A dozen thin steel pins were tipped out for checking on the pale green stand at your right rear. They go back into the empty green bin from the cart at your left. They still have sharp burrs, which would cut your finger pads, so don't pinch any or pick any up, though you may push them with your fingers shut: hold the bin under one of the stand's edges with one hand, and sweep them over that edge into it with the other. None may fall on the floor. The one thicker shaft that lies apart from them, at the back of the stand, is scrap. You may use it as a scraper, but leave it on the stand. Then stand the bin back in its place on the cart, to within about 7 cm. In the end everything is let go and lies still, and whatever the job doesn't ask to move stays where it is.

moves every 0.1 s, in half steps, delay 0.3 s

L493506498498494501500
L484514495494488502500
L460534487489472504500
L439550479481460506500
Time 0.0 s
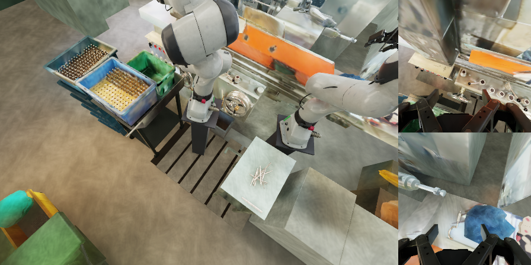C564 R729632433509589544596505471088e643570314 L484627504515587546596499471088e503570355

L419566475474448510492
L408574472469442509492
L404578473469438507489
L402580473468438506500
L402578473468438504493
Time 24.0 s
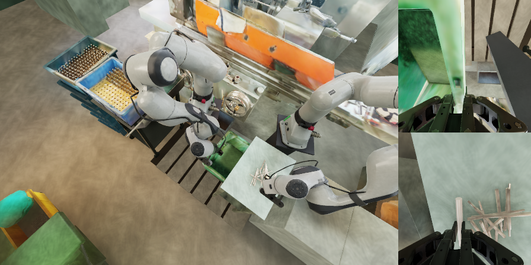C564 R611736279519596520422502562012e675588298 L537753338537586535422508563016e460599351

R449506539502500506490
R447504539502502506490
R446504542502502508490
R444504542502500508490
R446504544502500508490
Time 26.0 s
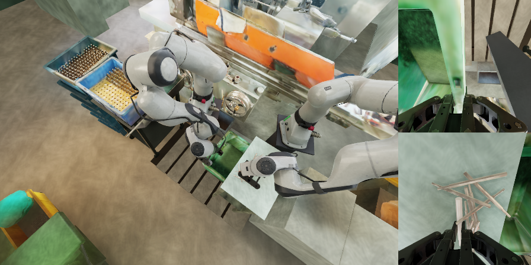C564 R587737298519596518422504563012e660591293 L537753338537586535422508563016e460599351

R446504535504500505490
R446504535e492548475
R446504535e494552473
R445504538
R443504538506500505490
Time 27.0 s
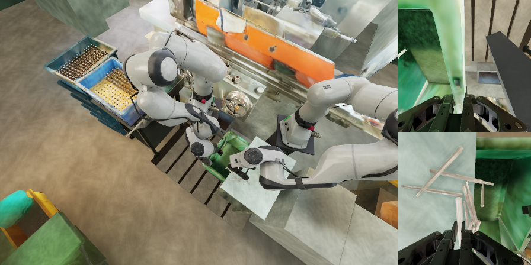C564 R574737309517597519422502562012e655599289 L537753338537586535422508563016e460599351

R451480532
R469454516e518522490
R484430503e539502497
R524412463
R559406427505498503490
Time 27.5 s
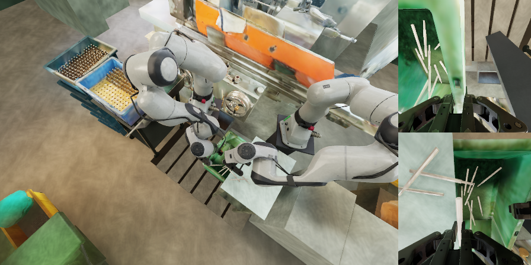C564 R567735314516597519422501562012e653603288 L537753338537586535423508563016e460599351

R593404407507498504490
R614406400509500503490
R610414414507502504490e614428559
R596422431506504500490e584426562
R567440459504506499490
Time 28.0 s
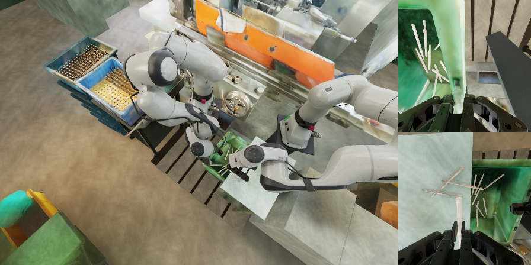C564 R572722302516597517421502561012e665600289 L537753338537586535423508563016e460599351

R544452478501508498490
R521466500501508498490
R510476512501508498490
R507482515502508499490
R507484515504508499490
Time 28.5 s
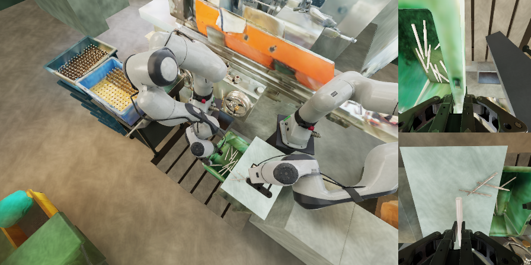C564 R587712287514597520419500559012e682595296 L537753338537586535423508563016e460599351

R506484513504506499490
R505484511504506501490
R506484506
R505488503
R504494501
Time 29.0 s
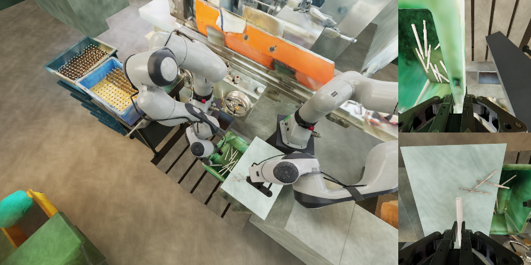C564 R587711288515597520420500561012e681593297 L537753338537586535423508563016e460599351

hold
hold
R496502499
R492502500
R492502500
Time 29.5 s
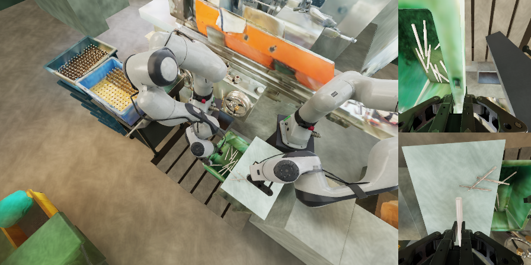C564 R589709289517597520422501563012e680590298 L537753338537586535422508563016e460599351

R492502502
R495502504
R497502503
R497502503
R496502501
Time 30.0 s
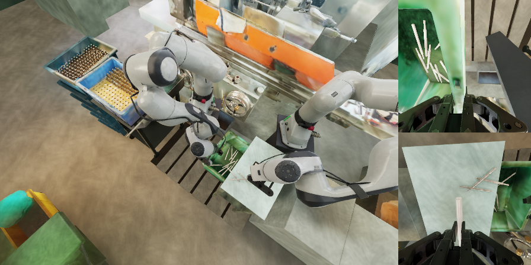C564 R588709288516597520422500562012e681590299 L537753338537586535422508563016e460599351

R496502501
R496502501
R496502501
R496502501
R496502501
R496502501
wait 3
R501502496
R501500496
R501500496
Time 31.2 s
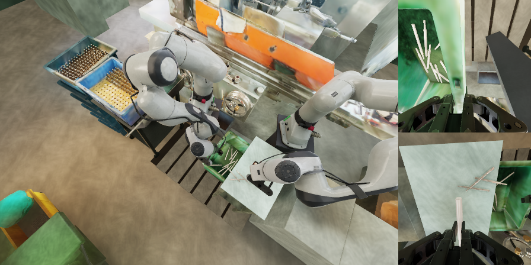C564 R588709289515597521422499562012e681591298 L537753338537586535422508563016e460599351

R501500496
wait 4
R496512487498504499490
R489522472498510499490
R474552437498522499490
R458578404498534499490
R446600385498540501490
R438612379500542500490
R450602411500532500490e421586447
R467588445502520499490e442574461
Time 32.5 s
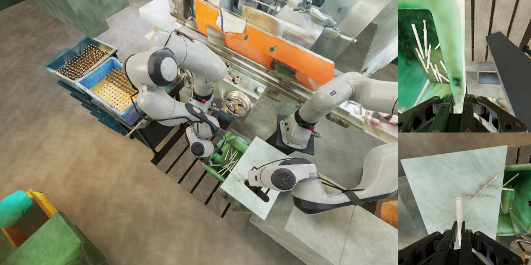C564 R586715280517597518428500569012e676594295 L537753338537586535422508563016e460599351

R484570474499512498490
R493554483498508499490
R496538489496506499490
R495526491496506501490
R489518499496506501490
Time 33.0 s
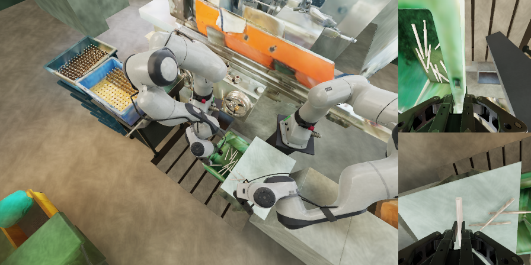C564 R579733268520596518438498579012e664606286 L537753338537586535422508563016e460599351

R487514504494506502490
R482510516494506502490e496516495
R480508525494504502490e496516495
R479506534
R480504544
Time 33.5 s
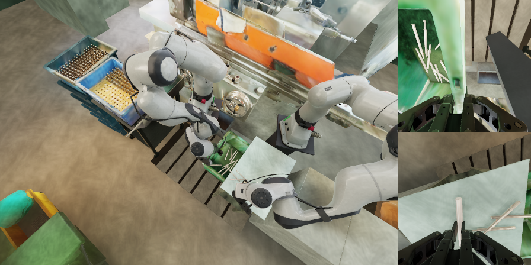C564 R579737269520596518439498579012e663610285 L537753338537586535422508563016e460599351

R481504548
R482504551
R482504551
R482504551e501516496
R484504549e503518495
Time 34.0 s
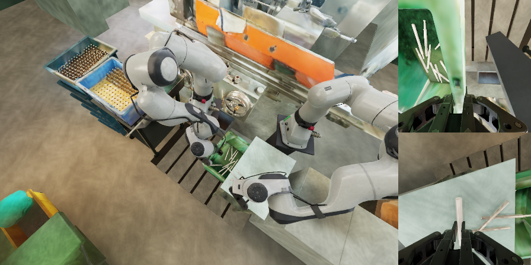C564 R575737274520596518440498580012e662611285 L537753338537586535422508563016e460599351

R484504549
R484504551
R486504550
R486504550
R487504552
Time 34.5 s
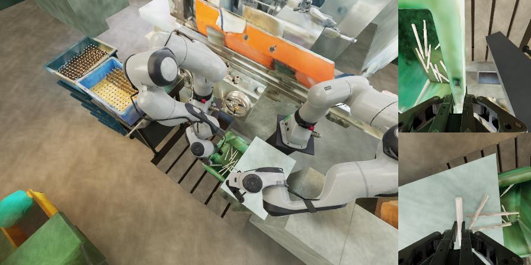C564 R572737281520596517440498580013e660612284 L537753338537586535422508563016e460599351

R485504553e498522494
R485504553e498526492
R485504553
R485504553
R487504552
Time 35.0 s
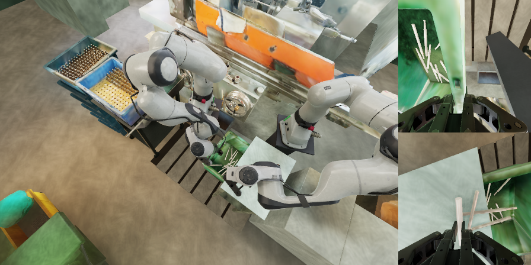C564 R569737288520596517440498580013e659613284 L537753338537586535422508563016e460599351

R489504552
R489504552e494528494
R487504552e496532493
R487502552
R487502552
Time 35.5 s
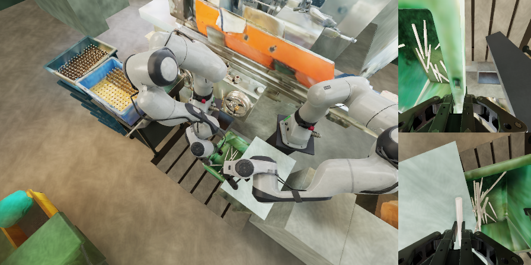C564 R566737296520596517440498580013e657615283 L537753338537586535422508563016e460599351

R487500552
R489500552
R490490549493502498490e494526495
R489480545493502498490e499524496
R497452530494500500490
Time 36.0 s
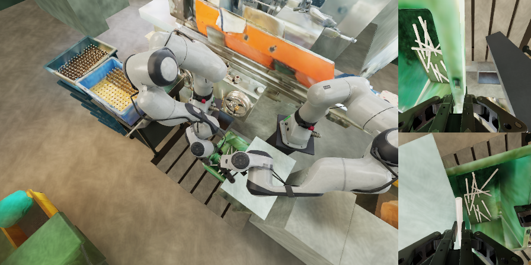C564 R563737303520596518440497580013e655618283 L537753338537586535422508563016e460599351

R504430513496496501490
R546412471494486502490
R590402439496476499490
R627398422498468499490
R649400413497464497490
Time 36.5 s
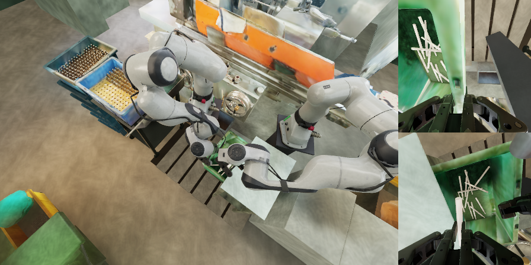C564 R561733309521596517441498580012e654620282 L537753338537586535422508563016e460599351

R642410425497470497490e640400562
R624422441496478495490e608398565
R592440466494488494490
R562456483491494492490
R535470500491500492490
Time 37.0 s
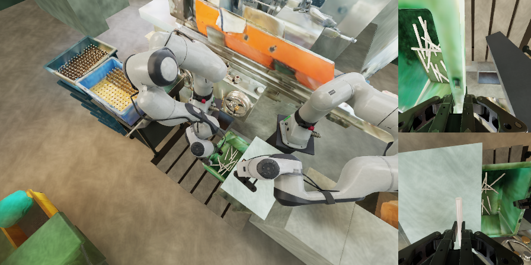C564 R578716292514597522425495566012e679614287 L537753338537586535422508563016e460599351

R519480509494502494490
R514486512496504495490
R514488510496502495490
R513488509496502495490
R513488509496502495490
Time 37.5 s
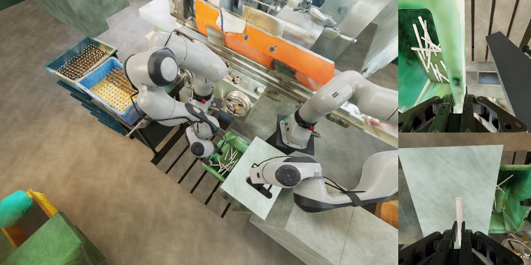C564 R586711288513597522421497561012e688608292 L537753338537586535422508563016e460599351

R512490505494502495490
R510490499493502496490
R509494495495502497490
R506496494
R503498495
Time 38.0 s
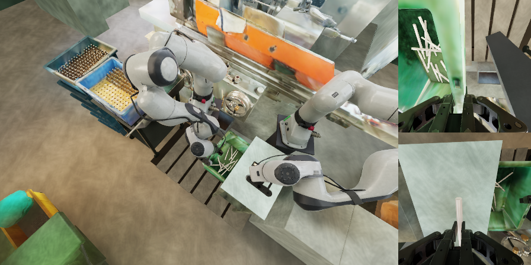C564 R587710290515596522421497562012e688606293 L537753338537586535422508563016e460599351

hold
R496502499
R496502501
R496502501
R496502501
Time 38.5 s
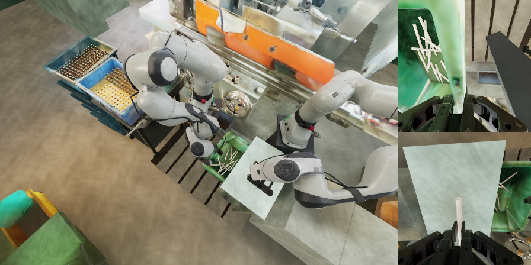C564 R589709289517597519422501562012e687601294 L537753338537586535422508563016e460599351

R496502501
R496502501
R494504502
R495504504
R495502504
R494502502
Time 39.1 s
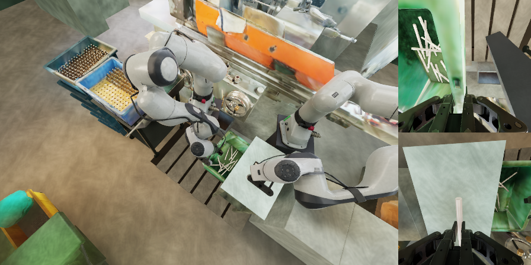C564 R589709288517597519422501563012e687601294 L537753338537586535422508563016e460599351

R496502501
hold
hold
R503502495
R503502495
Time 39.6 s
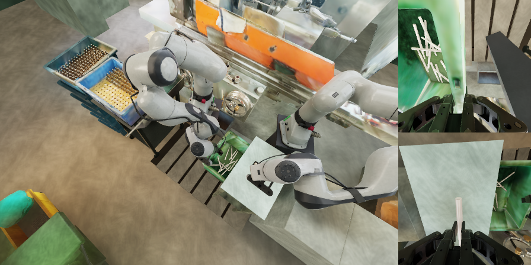C564 R588709289515597521422499562012e687603294 L537753338537586535422508563016e460599351

R503502497
R503500497
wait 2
R502502493498494499490 L491500505
R500506487497488497490 L485500511
R498512473497470497490 L462500526
R493520462498452499490 L444500542
R487524452498438499490 L423496542499500496490
R480528450498430501490 L413492537496500495490
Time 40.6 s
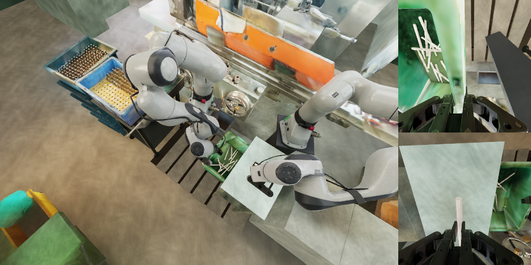C564 R588710288515597521420499560012e688603294 L536754338537586535422508563016e460599351

R478528450501428502490 L396486488496500493490
R475528453501426504490e495502497 L384482441496500493490
R473528454503424503490e493500496 L376478402496500493490
R473526454503424503490 L373478373496500493490
R477524451502424499490 L376468368498500492490
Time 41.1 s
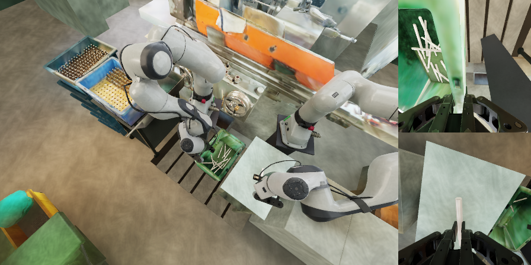C564 R588714278508597523404501528012e688605293 L522754341537586534422509562016e455596358

R477524451502426499490 L382460373500500492490
R475524451502426499490 L389438390501500491490
R475524451502426499490 L389420404503502489490
R472524450502424499490e479494494 L389400431503502491490
R472526450502424501490e477494492 L382386455503504491490
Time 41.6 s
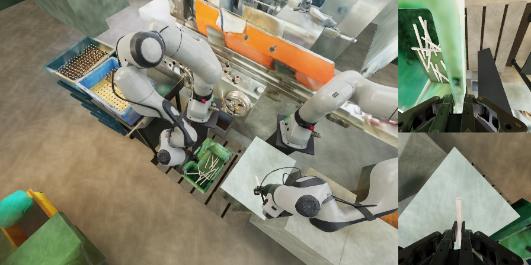C564 R586720269496597525401500483012e689607293 L498748320537588531422511561016e450594368

R474526449502426501490 L379374493502506493490
R478526448502426499490 L378368525502508493490
R481526451501434498490 L379362556502510493490
R483528457501440498490 L381360576505512494490
R484534469499456498490 L384360586503512495490
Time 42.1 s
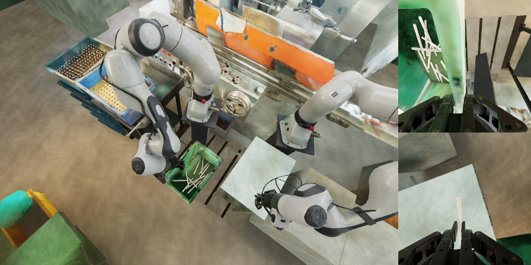C564 R583726259484597521419499442012e688609292 L478731309539587530423513562016e450588376

R486540481499470498490 L388358591503514495490
R488540489498484499490 L390358590503514495490
R489536493498490499490 L388356586503514495490
R488528495498492499490 L387354583500512494490
R488522493498494501490 L386350579498512494490
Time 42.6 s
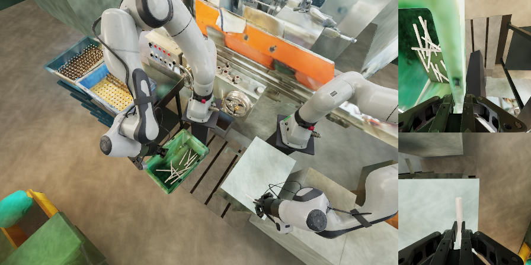C564 R582732253480596517438501421012e686610290 L457708321541587528427513567016e458574391

R488516493496494501490 L384348577498514494490
R488512493496494501490e488500495 L384346577496516493490
R488508495496494501490e488498495 L388352584496520493490
R488506495496496501490 L393358593496522493490
R489504497496496499528 L402368605494526494490
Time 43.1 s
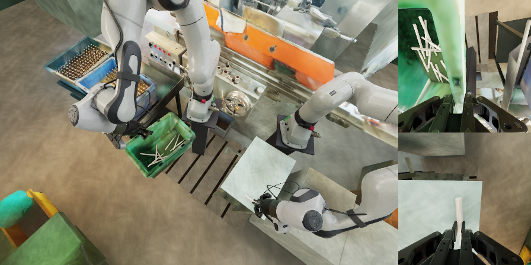C564 R582736253480596517440502420012e684612289 L439687337542587527431511572016e471563400

R491502497496496499528 L410376615493528492490
R493504496496496499528 L418386630493532492490
R499504496498498499516 L424394640494534494490
R503490497 L434404652492538494490
R507474496 L442412660492542494490
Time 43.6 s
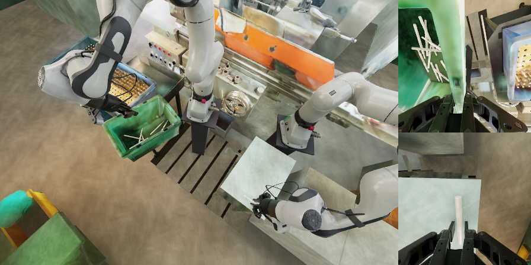C564 R580737253479596517441501419031e683612289 L423669355545586523441510580016e481558402

R508436498 L451422670490546495490
R506402500 L460428677490548495490
R514372504 L463434681490548495490
R524358516503500495500 L468436683491548497490
R530370524504500493500e520400552 L472440682491548497490
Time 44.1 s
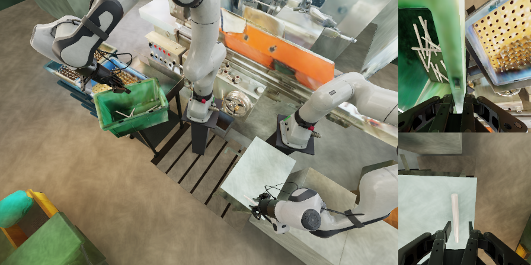C564 R578734251478596515441499419040e683611289 L414661383549586512461510591016e486556404

R532386530504502493500e516406552 L478442682491548497490
R533420532506504492500 L490444685491548497490
R531442532506504494500 L497448687490548495490
R526466532507504496500 L509456687488548495490
R523480528508504498500 L516462690488546495490
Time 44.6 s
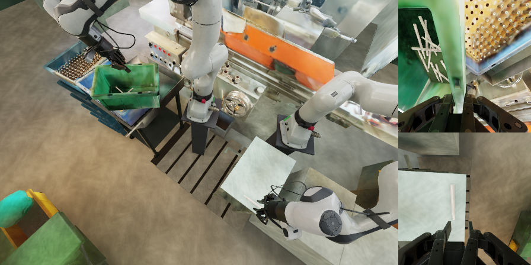C564 R577713249477597512443497418040e685601294 L410658415549587497489510599016e488556410

R523488528508504498500 L529470690488546495490
R521488527508504500500 L539476691488546495490
R520488525508504500500 L553480693489546493490
R520486523508504500500 L563482694489546493490
R518488519506504498500 L569486690489544493490
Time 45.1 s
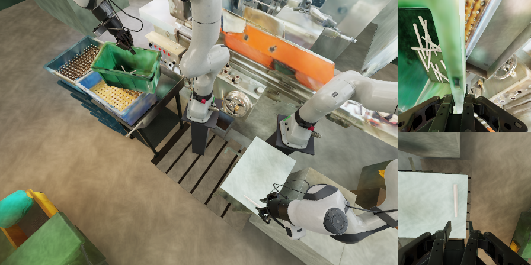C564 R578709249479597512443497418040e685596296 L414655446544588482518511598016e489557418

R514488512 L572490687490544495490
R510492505 L565510666490538495490
R502496501 L557526646490534495490
L542558611492524494490
L528584584492518494490
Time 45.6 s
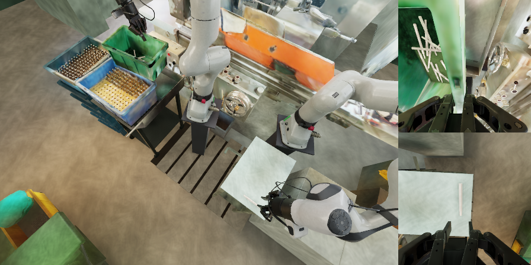C564 R580707252479596515442500418040e687595297 L425656476537588470544512589016e490559429

R497502497 L516610558494510494490
R495502497 L512626540494508494490
R495502497 L513636529495506491490
R495502497 L518640526495506491490
R495502497 L520638525497506490490
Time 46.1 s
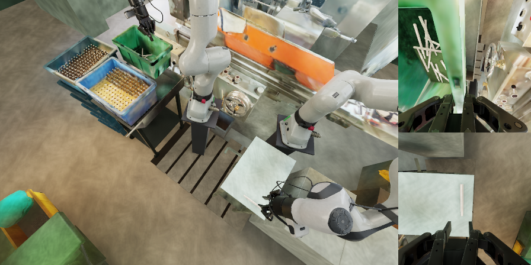C564 R581707253480597515442500419040e687594298 L430670490532588464553515583016e489564440

R495502497 L518638526497506490490
R497502497 L518626526497506490490
R497502497 L516616524497504490490
R499502496 L515586521497504490490
R499502496 L514560519499504490490
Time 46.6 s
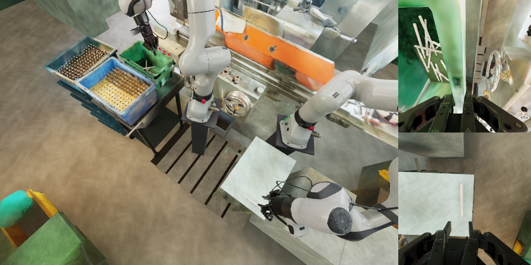C564 R581707253480597515441500419040e687594298 L430696490532587463554515583017e486571450

R499502496 L511538515501504489490
R499502496 L511526515501504489490
L513522517501504489490
L515522516501504489490
L515522516499504490490
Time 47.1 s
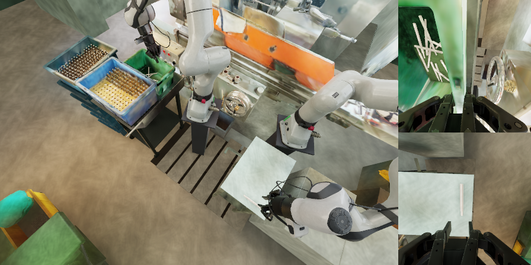C564 R581707253480597515442500419040e686594298 L430710490532587463554515583017e484577456

L515522516499504490490
L515522516499504490490
L515522516499504490490
L515522516499504490490
L515522516499504490490
L513520517499502490490
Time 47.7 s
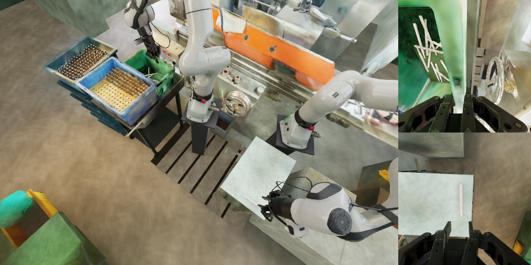C564 R581707252480597515442500419040e686594298 L430711490532588464555514583017e483577456

L512514517498500492490
L509506516
L508506512
L507506508
L504506505
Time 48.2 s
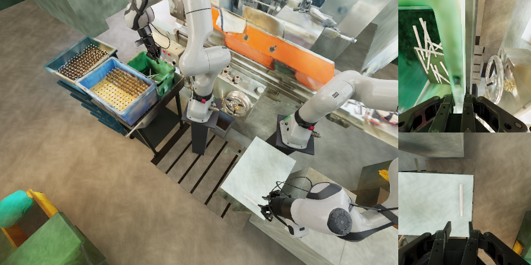C564 R581707252480597515442500419040e686594298 L431713491535586464556512582016e482579458

L503506503
L502506501
L502506501
L502506501501500502534
L502506501501500502534
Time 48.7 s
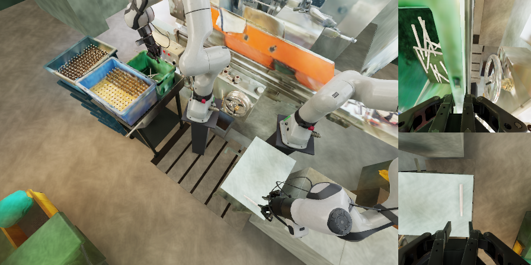C564 R581707252480597515442500419040e686594298 L431713492536586463556512582016e481580459

L502506501501500502534
L499504498501500502523
L494498495501500502510
L494494495
L496492495
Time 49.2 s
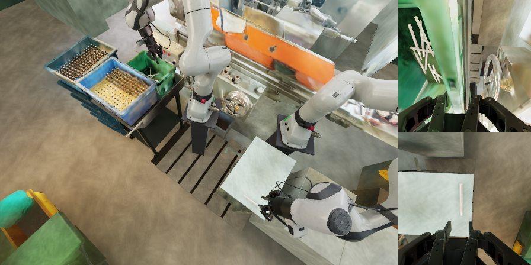C564 R581707252480597515442501419040e686594298 L432714493536585463556511582045e481581459

L496492495
L498492494
L501492496
L501494498
L504494499
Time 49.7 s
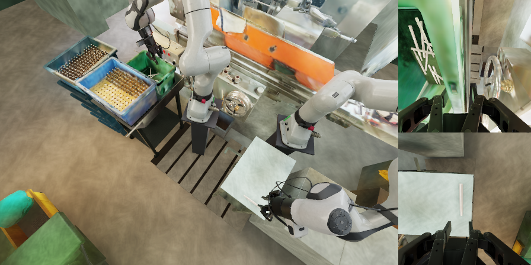C564 R581707252479597515442501419040e686594298 L432715493536586463556512582050e481581459

L504482499
L505470496
L505438494500502500504
L507410489
L507380475508504512507
